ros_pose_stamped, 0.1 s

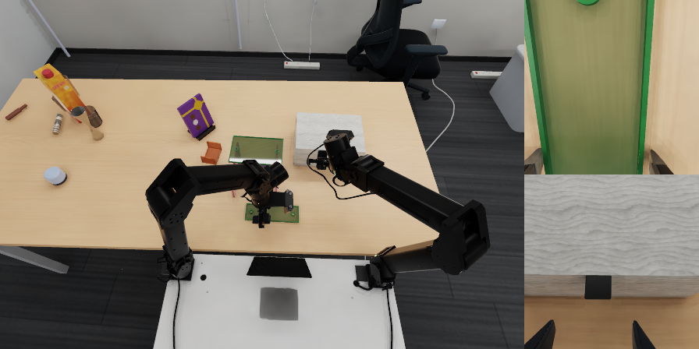R 340 -169 141, 72 -3 -69, -4 -100 0, 45. L 198 49 13, 0 -14 -99, -100 2 0, 62. Camera -189 31 905, 51 3 -86, 4 -100 -2
right_pose: {position: {x: 0.3398, y: -0.1692, z: 0.1408}, orientation: {x: 0.919, y: -0.019, z: 0.394, w: 0.008}}
right_gripper: {position: 0.0450}
left_pose: {position: {x: 0.1978, y: 0.0492, z: 0.0127}, orientation: {x: 0.696, y: -0.714, z: 0.050, w: 0.051}}
left_gripper: {position: 0.0621}

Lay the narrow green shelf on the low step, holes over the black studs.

right_pose: {position: {x: 0.3398, y: -0.1691, z: 0.1408}, orientation: {x: 0.919, y: -0.019, z: 0.394, w: 0.008}}
right_gripper: {position: 0.0458}
left_pose: {position: {x: 0.1960, y: 0.0585, z: 0.0369}, orientation: {x: 0.697, y: -0.714, z: 0.048, w: 0.051}}
left_gripper: {position: 0.0214}
